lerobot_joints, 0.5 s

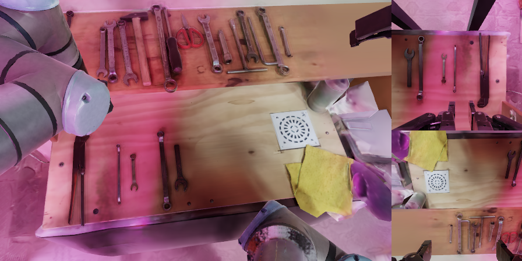R joints 44 -126 111 -94 -69 -40, 375 -372 583, 48 1 -87, 2 100 3, 88. L joints 56 -91 115 -113 -90 -33, 445 170 334, 0 -1 -100, 1 100 -1, 21. Camera 71 1 902, 45 -13 -88, -14 -99 7
{"right_j1.pos": 43.9, "right_j2.pos": -126.4, "right_j3.pos": 110.5, "right_j4.pos": -94.1, "right_j5.pos": -69.3, "right_j6.pos": -40.2, "right_grip.pos": 100, "left_j1.pos": 56.3, "left_j2.pos": -91.4, "left_j3.pos": 115.0, "left_j4.pos": -113.1, "left_j5.pos": -90.4, "left_j6.pos": -32.6, "left_grip.pos": 24}

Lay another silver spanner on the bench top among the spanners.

{"right_j1.pos": 43.9, "right_j2.pos": -126.4, "right_j3.pos": 110.5, "right_j4.pos": -94.1, "right_j5.pos": -69.3, "right_j6.pos": -40.2, "right_grip.pos": 100, "left_j1.pos": 71.6, "left_j2.pos": -70.7, "left_j3.pos": 88.4, "left_j4.pos": -107.1, "left_j5.pos": -90.3, "left_j6.pos": -15.0, "left_grip.pos": 24}
